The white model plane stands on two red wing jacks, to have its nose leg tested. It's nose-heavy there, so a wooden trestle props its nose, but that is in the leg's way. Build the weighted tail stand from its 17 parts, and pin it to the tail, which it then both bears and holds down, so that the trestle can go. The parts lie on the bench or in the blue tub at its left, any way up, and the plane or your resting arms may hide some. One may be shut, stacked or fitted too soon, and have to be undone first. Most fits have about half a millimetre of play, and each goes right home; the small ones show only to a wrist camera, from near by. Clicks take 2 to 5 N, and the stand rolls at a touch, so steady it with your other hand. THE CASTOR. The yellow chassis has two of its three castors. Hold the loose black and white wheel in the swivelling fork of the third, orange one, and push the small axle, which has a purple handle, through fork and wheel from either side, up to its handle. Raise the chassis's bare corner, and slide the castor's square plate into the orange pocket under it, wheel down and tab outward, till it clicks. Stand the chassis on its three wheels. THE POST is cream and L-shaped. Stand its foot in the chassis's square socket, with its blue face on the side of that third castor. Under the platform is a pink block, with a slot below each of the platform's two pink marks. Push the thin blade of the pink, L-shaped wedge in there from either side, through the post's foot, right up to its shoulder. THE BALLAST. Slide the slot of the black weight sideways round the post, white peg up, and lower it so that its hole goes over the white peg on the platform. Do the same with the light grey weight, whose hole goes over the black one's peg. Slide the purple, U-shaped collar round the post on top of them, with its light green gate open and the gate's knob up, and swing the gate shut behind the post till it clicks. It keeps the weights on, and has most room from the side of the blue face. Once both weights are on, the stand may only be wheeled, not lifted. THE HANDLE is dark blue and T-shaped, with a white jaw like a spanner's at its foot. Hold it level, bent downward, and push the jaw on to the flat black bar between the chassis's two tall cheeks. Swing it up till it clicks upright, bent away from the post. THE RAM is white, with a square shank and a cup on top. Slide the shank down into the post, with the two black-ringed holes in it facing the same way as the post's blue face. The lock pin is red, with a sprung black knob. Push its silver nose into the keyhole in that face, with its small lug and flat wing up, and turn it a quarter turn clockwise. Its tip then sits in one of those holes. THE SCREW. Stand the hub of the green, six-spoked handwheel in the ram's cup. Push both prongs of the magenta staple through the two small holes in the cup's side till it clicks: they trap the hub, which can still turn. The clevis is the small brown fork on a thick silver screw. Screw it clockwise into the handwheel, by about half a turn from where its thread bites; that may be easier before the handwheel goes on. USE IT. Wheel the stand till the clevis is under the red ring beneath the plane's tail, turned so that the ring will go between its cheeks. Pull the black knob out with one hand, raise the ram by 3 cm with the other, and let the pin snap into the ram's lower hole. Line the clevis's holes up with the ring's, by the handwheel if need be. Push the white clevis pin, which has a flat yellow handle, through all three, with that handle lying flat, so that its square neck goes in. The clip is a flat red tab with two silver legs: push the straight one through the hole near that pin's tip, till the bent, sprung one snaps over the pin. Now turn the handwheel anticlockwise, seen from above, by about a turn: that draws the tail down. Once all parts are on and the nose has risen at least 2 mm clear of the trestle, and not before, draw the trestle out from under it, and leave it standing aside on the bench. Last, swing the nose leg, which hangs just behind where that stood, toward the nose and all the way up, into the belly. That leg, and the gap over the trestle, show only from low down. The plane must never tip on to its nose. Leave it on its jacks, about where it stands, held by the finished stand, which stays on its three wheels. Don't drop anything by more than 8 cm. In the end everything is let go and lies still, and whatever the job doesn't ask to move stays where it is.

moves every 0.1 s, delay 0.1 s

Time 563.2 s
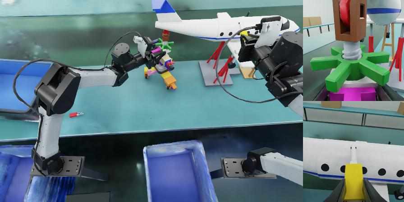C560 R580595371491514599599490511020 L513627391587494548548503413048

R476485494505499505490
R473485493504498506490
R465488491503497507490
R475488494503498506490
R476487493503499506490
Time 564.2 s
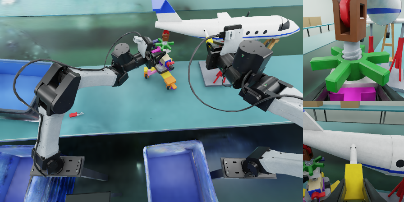C560 R551598366478515596597499523020 L513627391587494548548503413048

R466496493496500507490
R477494496497501506490
R479495498497504506490
R475496501497507505490
R467500501495507504490
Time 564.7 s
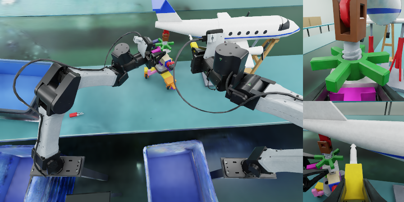C560 R538602364476523594597503524020 L513627391587494548548503413048

R480498502497507504490
R482495504499509504490
R482494506501510503490
R477497506500509502490
R482500505500509501490
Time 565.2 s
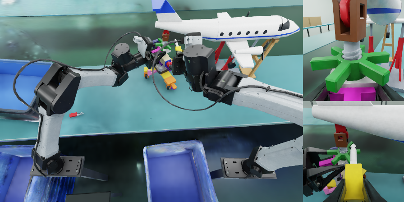C560 R524608365483529594598503517020 L513627391587494548548503413048

R487495505501508502490
R492490507502507503490
R495489508502505503490
R496490508502504503490
R496491507502504502490
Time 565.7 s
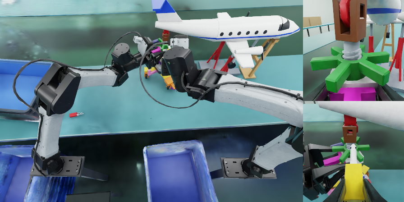C560 R518611367490531594599502510020 L513627391587494548548503413048

R496491507502503502490
R496491506501503502490
R496491506501502502490
R496490505502502503490
R498489504502502502490
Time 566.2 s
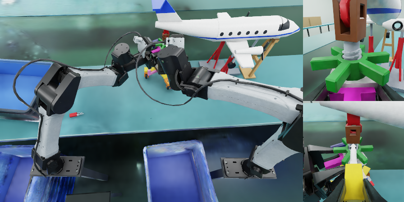C560 R516613369492532594600501508020 L513627391587494548548503413048

R500488503502502502490
R501487502502501503490
R501487501502501503490
R501488501502501502490
R501488501502501502490
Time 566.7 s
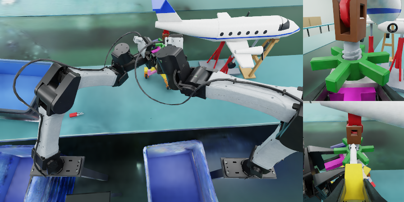C560 R515613370493532595600501507020 L513627391587494548548503413048

R501489500
R501492500
R501495500
R501496500
R501497499
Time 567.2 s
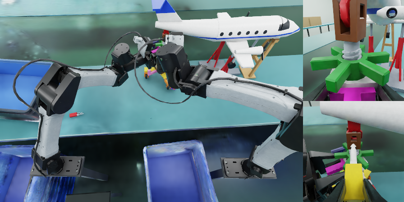C560 R515611370493530595600502506020 L513627391587494548548503413048

R501498499
R501498499
R501498499
R501498499
R501498499
R501498499
R501498499
hold
R501498499
R501498502
R502498505499501500490
R502499507
R501498509
R500500510499501499490
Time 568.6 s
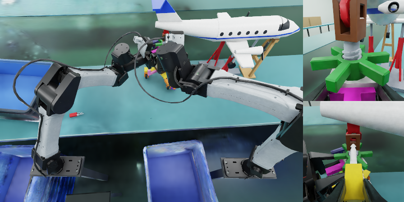C560 R516609370493530595600502506020 L513627391587494548548503413048

R499503510
R499506511
R499511510
R499513510498501498490
R499514509498500497490
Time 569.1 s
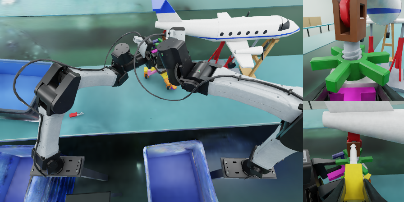C560 R516606370493529595600503506020 L513627391587494548548503413048

R499514509498500497490
R499514509498501497490
R498512508
R497508505
R499502502
hold
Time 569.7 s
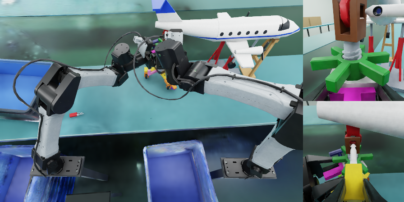C560 R515610373495531595600501505020 L513627391587494548548503413048

hold
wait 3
R500500501500500500508
hold
R500501502
R500501503
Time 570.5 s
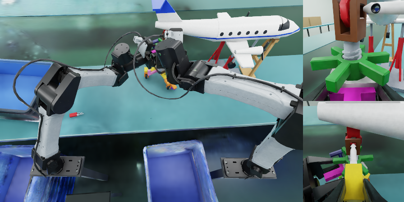C560 R515610373495531595600501505020 L513627391587494548548503413048

R500501503
R500502504
R499503504
R498503505
R498502505
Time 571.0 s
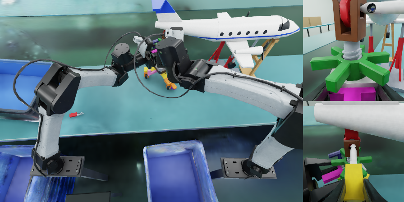C560 R516609374495531595600501505020 L513627391587494548548503413048

R498501505
R499501504
R499501505
R499501506
R499501507
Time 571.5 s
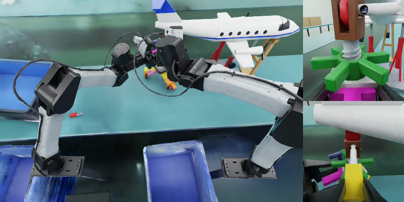C560 R516610376495531595600501505020 L513627391587494548548503413048

R499501506
R498501506
R498501506
R498501506
R499501507
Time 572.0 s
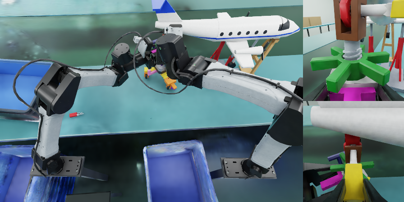C560 R516610378495531595600501505020 L513627391587494548548503413048

R498501507
R498501507
R498500506
R499501505
R499501504
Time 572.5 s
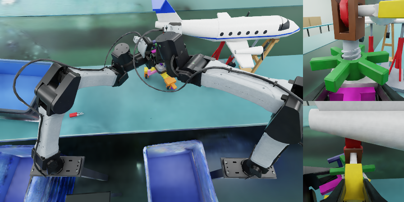C560 R515610380495532595600501505020 L513627391587494548548503413048

R500501503
R500501502
R500501502
R500501502
R500501502
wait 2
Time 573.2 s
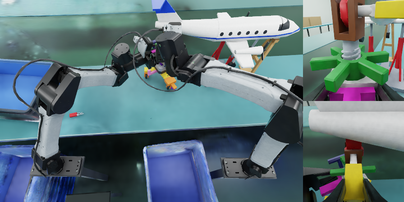C560 R515610380494531595600501505020 L513627391587494548548503413048

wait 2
R500500502
R500499503499500501500
R500499504498500501500
R501498505497500502500
R500498503498500502500
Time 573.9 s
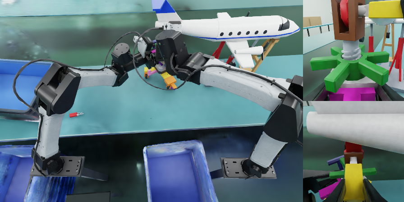C560 R515609382495532595600501505020 L513627391587494548549503413048

R498498501498499502500
R497499500
R498499500
R498499501 L501499499
R499499502 L502499497501501500490
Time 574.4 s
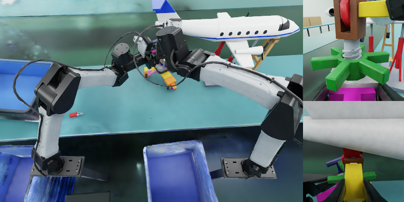C560 R515609384495533594600502505020 L513627391587494548549503413048

R499499503500500502500 L503498496
R499498504 L504498494501503500490
R500498505 L505497493502503500490
R500498505500501503500 L505497492502504500490
R501498504 L505497492502503500490
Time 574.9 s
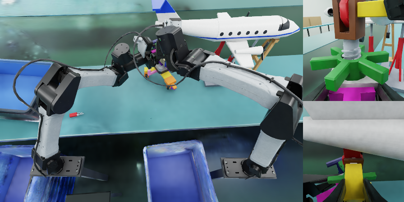C560 R515609384495534594600501505020 L513627391587494548549503413048

R501498504 L505497492502504500490
R499499503 L504498494502503500490
R498499502500500502500 L502498497501502500490
R497499501 L500498498501501500490
R497499501 L500498498
R497499501 L501498498
R498499501 L501498498
R498499501 L501498498
R498499501 L500498498
R498499501 L501498498
R498499501 L501498498
R498499501 L501499498
R498499501 L501498498
R498499500 L501498498
R498499500 L501499498
R498499501 L501499498
R498499500 L501499498
R501499501
R503500502500500501500 L501499499500500500490
R503500502 L501499499500500500514
R503500502 L501500499500500500511
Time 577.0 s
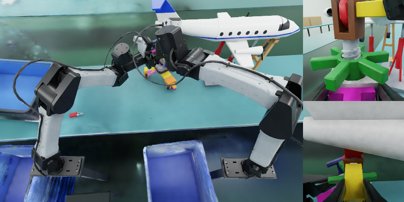C560 R515609384495534594600501505020 L512626391587493548549503413049

R503500502 L501500500500500500506
R503500502 L499501503
R503500502 L499501503
R503500501 L499501503
R503500501 L499501503498498500521
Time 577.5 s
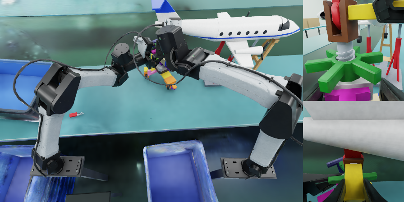C560 R515609385494534594600502506020 L513626390588493547547504412058

R503500500 L500501503498498500521
R503500500 L500501502499498500510
R503500500 L499500502
R502500499 L498499503
R502500499 L498500503
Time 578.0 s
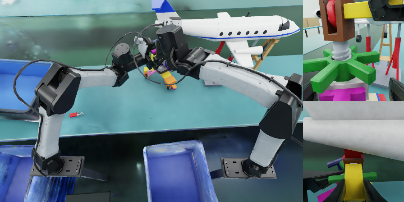C560 R515609385493534594600502506020 L513626390588493547547504412078

R502500500 L498500502
R502500500 L499500502
R502500499 L486500495
R502500499 L472501488
R502500499 L475496488
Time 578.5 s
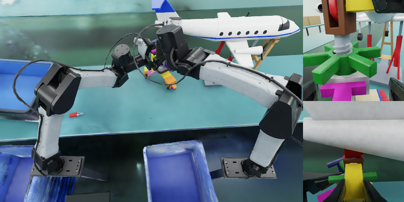C560 R515609385493534594600502506020 L512629389588495548548503412078

R502500499 L473485489503501497500
R502500499 L471482487504501497500
R502500499 L468492483501503502500
R502500499 L468500481498504506500
L467503479498505510500
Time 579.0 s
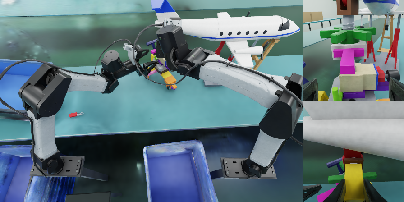C560 R515609385494534594600502506020 L500632384587499550550501413078

L466505477499506512500
L465504476500507512500
L473500481502507509500
L472500482503507509500
L469504481502506511500
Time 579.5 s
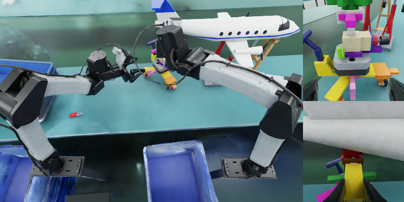C560 R515609385494534594600502505020 L487638377587518547547500412078

L463506480501506513500
L471499485503506510500
L472498484504507509500
L470503481503507510500
L465506479502507511500
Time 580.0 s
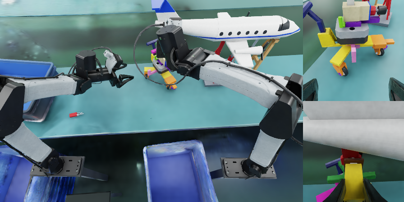C560 R516609385494534594600502505020 L473643371583536543545501411078

L473500484504507508500
L474499482504508507474
L471501478502508508474
L467503475501509508487
L475498481503508505500
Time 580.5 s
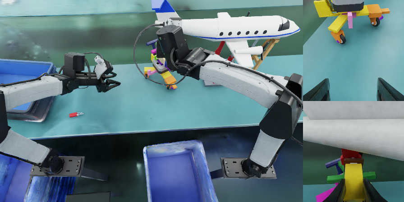C560 R516609385494534594600502505020 L459648363577552537542501409053

L476498480503509505500
L474501475501509506500
L469501474501509507500
L478497481504509504500
L477498484505509505500
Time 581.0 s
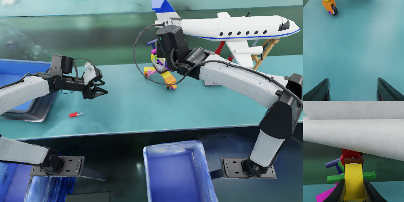C560 R516609385494534594600502505020 L446651354572564529538500407052

L473502483503509507500
L467503483503508509500
L477498492506508506500
L475497495507507507500
L470499493505507509500
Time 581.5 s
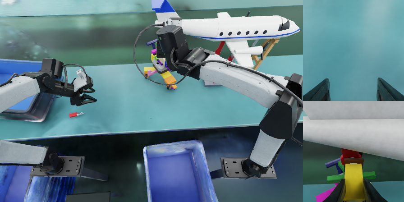C560 R516609385494534594600502505020 L434655346565573521532498405052

L463500493505506512500
L473496500508506509500
L472497501508506510500
L468499497505506511500
L461502494504505513500
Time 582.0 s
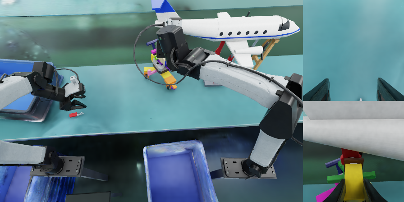C560 R516609385494534594600502505020 L422659339556582515529498404052

L470499500505505510500
L469500499505506510500
L467501496503505511500
L464503495502504512500
L470502497503504510500
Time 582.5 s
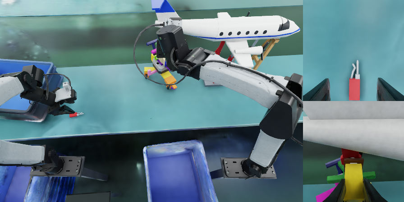C560 R516609385494534594600502505020 L408663334543589511527499404052

L476504498502504508500
L481506497501503506500
L484507496500502504500
L488508495499502503500
L495510496
